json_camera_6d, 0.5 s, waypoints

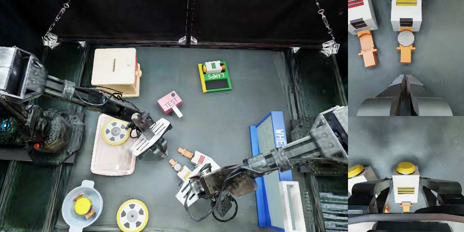R 54 210 733, -12 25 96, -70 67 -26, 40. L -34 134 769, 37 62 69, -68 69 -26, 0. Camera 784, -1 -36 -93
{"right": {"position": [0.054, 0.210, 0.733], "rotation": [0.704, 0.704, -0.092, -0.699, 0.666, -0.259], "gripper": 0.040}, "left": {"position": [-0.034, 0.134, 0.769], "rotation": [0.632, 0.375, -0.678, -0.682, 0.685, -0.256], "gripper": 0.000}}

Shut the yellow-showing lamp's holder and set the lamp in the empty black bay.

{"right": {"position": [0.054, 0.210, 0.733], "rotation": [0.706, 0.702, -0.092, -0.698, 0.667, -0.260], "gripper": 0.000}, "left": {"position": [-0.031, 0.135, 0.769], "rotation": [0.630, 0.374, -0.681, -0.682, 0.685, -0.256], "gripper": 0.000}}
